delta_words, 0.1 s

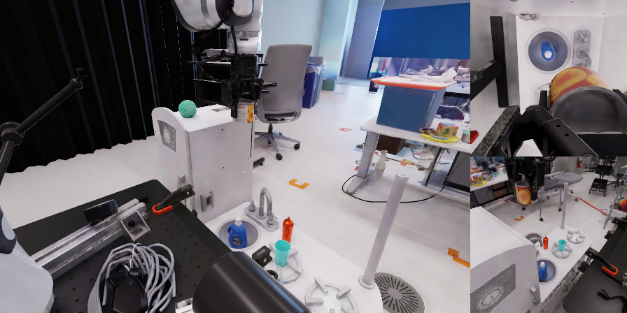R 23 183 691, -1 100 1, 74 0 67, 66. Camera 619, 0 43 90, 100 0 0

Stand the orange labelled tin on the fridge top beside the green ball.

R left 58 up 27 away 58 tipnear 1 tipright 1 close 39
